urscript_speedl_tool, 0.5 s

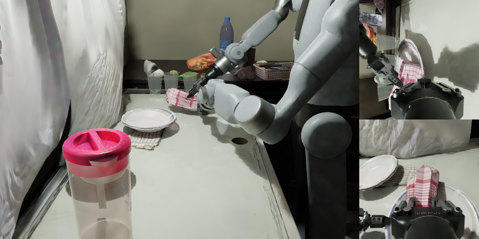R 33 498 1491, -75 63 -20, -9 21 97, 36. L 80 525 1411, -16 50 85, 9 87 -49, 3. Camera 553, 0 38 93, 100 0 0

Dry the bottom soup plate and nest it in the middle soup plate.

speedl(in_tool([-0.078, -0.018, -0.087, -0.03, -0.31, 0.05]), a=5) # right
rq_move(177) # right
speedl(in_tool([0.001, 0.001, 0.000, 0.00, 0.00, 0.00]), a=5) # left
rq_move(255) # left
